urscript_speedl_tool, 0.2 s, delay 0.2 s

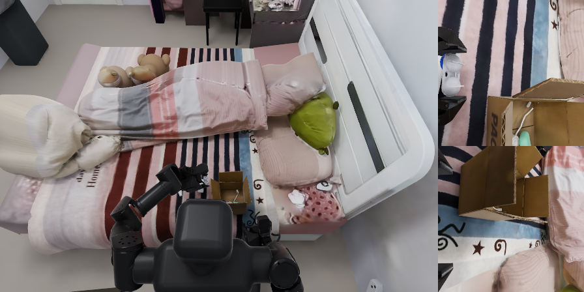R 182 1226 373, -15 55 82, 99 2 17, 105. L -65 1288 614, 61 77 18, 15 12 -98, 62. Camera 1360, 1 83 55, 100 -1 0

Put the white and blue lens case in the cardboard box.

speedl(in_tool([0.000, 0.000, 0.000, 0.00, 0.00, 0.00]), a=5) # right
rq_move(0) # right
speedl(in_tool([0.125, -0.023, -0.187, -0.26, -0.14, -0.02]), a=5) # left
rq_move(138) # left
